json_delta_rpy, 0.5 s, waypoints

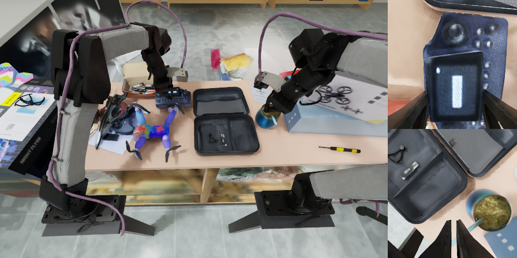R 262 -254 152, 21 23 -95, 77 -64 2, 5. L 438 81 65, 0 -25 -97, -100 -9 2, 55. Camera -87 -1 558, 56 -2 -83, -3 -100 1

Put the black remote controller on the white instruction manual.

{"right": {"position": {"x": 42.9, "y": 37.8, "z": 19.1}, "rotation": {"roll": -6.6, "pitch": 0.8, "yaw": 11.5}, "grip": 0.15}, "left": {"position": {"x": -10.5, "y": 10.9, "z": 93.2}, "rotation": {"roll": -2.4, "pitch": -3.3, "yaw": 11.8}, "grip": 0.47}}
